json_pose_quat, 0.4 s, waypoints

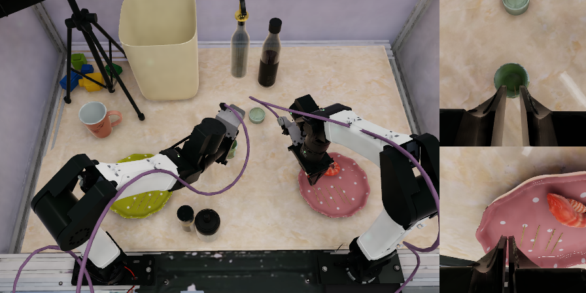R 229 -208 49, 0 2 -100, 43 -90 -2, 1. L 319 18 102, 73 -46 -51, -56 -82 -6, 13. Camera -159 30 953, 48 1 -88, -1 -100 -1
{"right": {"position": [0.229, -0.208, 0.049], "rotation": [0.009, -0.975, -0.220, -0.002], "gripper": 0.001}, "left": {"position": [0.319, 0.018, 0.102], "rotation": [0.121, 0.825, -0.270, 0.482], "gripper": 0.013}}

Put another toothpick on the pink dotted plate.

{"right": {"position": [0.230, -0.206, 0.029], "rotation": [0.000, -0.976, -0.215, 0.008], "gripper": 0.016}, "left": {"position": [0.315, 0.019, 0.082], "rotation": [0.114, 0.833, -0.279, 0.463]}}
